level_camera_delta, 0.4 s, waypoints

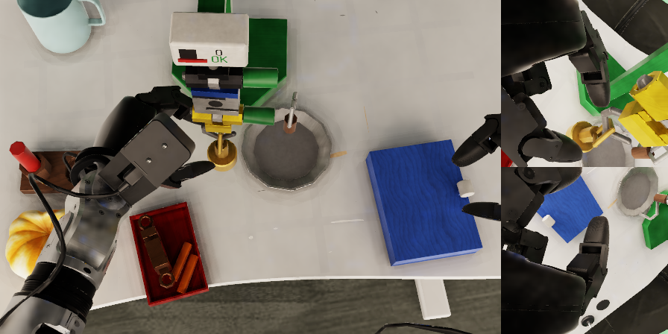R 217 592 201, -71 70 -6, -8 0 100, 38, tips 2 58 132, 0 107 127, -44 44 62. L -54 658 273, 76 64 10, 8 6 -99, 43, tips 14 -54 132, 14 -104 135, -33 -36 59. Camera 777, 0 94 35, 100 0 0

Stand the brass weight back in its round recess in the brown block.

R500500500500500500506t500501500i500500500m500500500 L520519501500501502457t503485496i503514497
